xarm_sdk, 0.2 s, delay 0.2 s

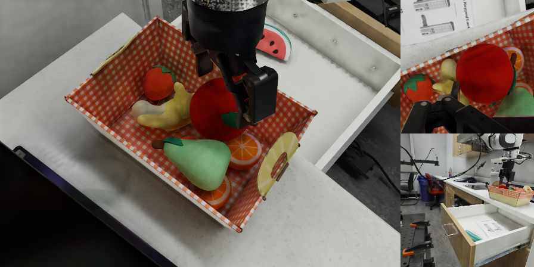R 722 76 111, 2 10 -99, 20 97 10, 88. Camera 921 239 519, -32 -32 -89, -74 67 2
arm.set_servo_cartesian([722.0, 76.1, 110.8, 174.1, 0.1, 168.6])
arm.set_gripper_position(850)

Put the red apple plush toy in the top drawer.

arm.set_servo_cartesian([723.2, 72.3, 58.5, 176.0, 2.1, 168.7])
